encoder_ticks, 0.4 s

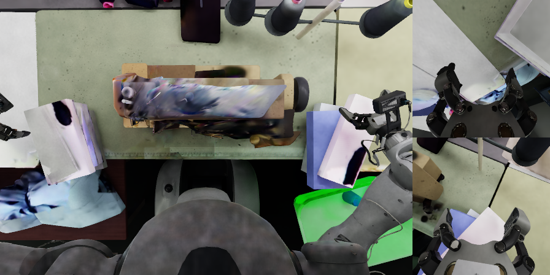R joints -104 -63 137 -113 -34 -45 65, 358 -455 200, 75 29 -60, 37 -93 2, 121. L joints 158 13 -114 -53 39 -52 7, 295 664 103, 17 -15 -97, -68 -73 -1, 103. Camera 298 -2 938, -7 1 -100, -1 -100 -1
870,1329,3602,766,1665,1536,2789,121,3849,2196,755,1440,2491,1457,2128,103

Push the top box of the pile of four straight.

870,1329,3602,766,1665,1536,2789,121,3911,2317,812,1536,2217,1464,2013,96
